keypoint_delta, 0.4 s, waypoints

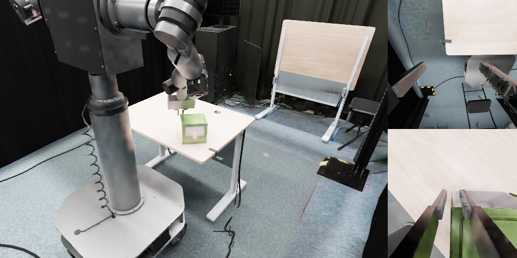R -73 650 1272, -7 87 49, 99 0 14, 20. L -498 465 1502, -3 100 -1, 77 1 -63, 78. Camera 774, 0 51 86, 100 -1 0

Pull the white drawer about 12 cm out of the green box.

R501503498507502497495502495 L500500500
